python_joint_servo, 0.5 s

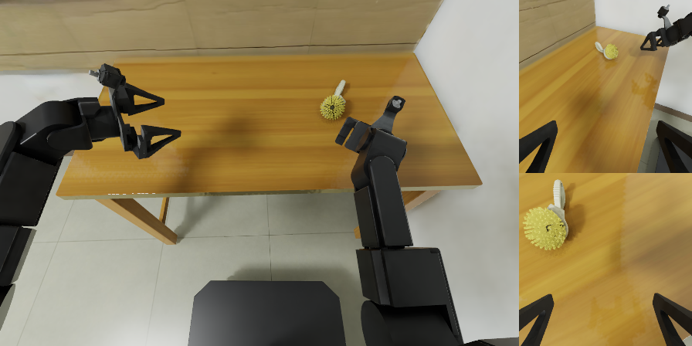R joints -10 -1 3 -93 0 -30 57, 591 -247 96, 67 -24 -71, -43 -89 -11, 99. L joints 15 -37 -6 87 52 -55 -39, 551 220 221, 46 -80 -38, -87 -50 0, 99. Torso joints 40. Base. Camera 217 25 578, 49 1 -87, 1 -100 0
right.servo_j([-0.174, -0.015, 0.052, -1.623, 0.005, -0.517, 0.987])
right.gripper.move(0.099)
left.servo_j([0.269, -0.653, -0.110, 1.526, 0.907, -0.968, -0.675])
left.gripper.move(0.099)
torso.move(0.040)
base.move(0.000, 0.000, 0.000)

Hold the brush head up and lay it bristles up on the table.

base.move(0.023, 0.009, 0.000)
